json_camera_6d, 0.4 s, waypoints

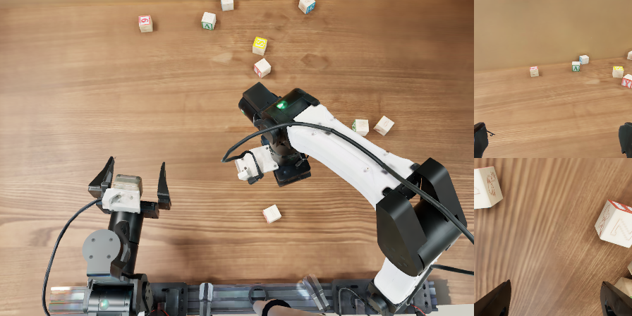R 103 19 850, 10 34 93, -33 -87 36, 61. L -188 15 754, 9 -92 38, 99 11 4, 94. Camera 902, 0 -31 -95
{"right": {"position": [0.103, 0.019, 0.850], "rotation": [-0.938, 0.345, -0.023, -0.330, -0.874, 0.357], "gripper": 0.061}, "left": {"position": [-0.188, 0.015, 0.754], "rotation": [0.077, -0.376, -0.923, 0.993, 0.114, 0.036], "gripper": 0.094}}

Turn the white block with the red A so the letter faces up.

{"right": {"position": [0.075, 0.107, 0.831], "rotation": [-0.813, 0.515, 0.272, -0.444, -0.850, 0.282], "gripper": 0.062}, "left": {"position": [-0.188, 0.015, 0.753], "rotation": [0.077, -0.374, -0.924, 0.993, 0.115, 0.036], "gripper": 0.094}}
